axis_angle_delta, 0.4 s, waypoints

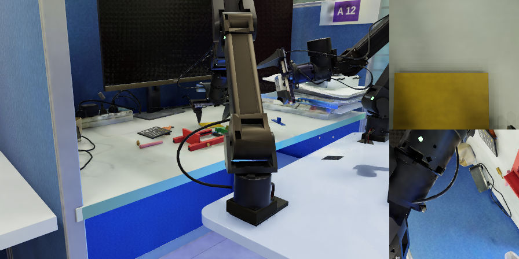R 251 -61 169, 72 67 -18, -45 24 -86, 85. L 433 -43 27, 45 -20 -87, -40 -92 0, 85. Camera -294 702 267, 71 -65 -26, -68 -74 0

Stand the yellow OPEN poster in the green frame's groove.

right position: 0.0 0.0 0.0; rotation: -0.91 -0.33 -0.24 0.1; gripper: 8.5
left position: 0.3 -0.4 -1.8; rotation: -0.79 0.01 -0.61 0.7
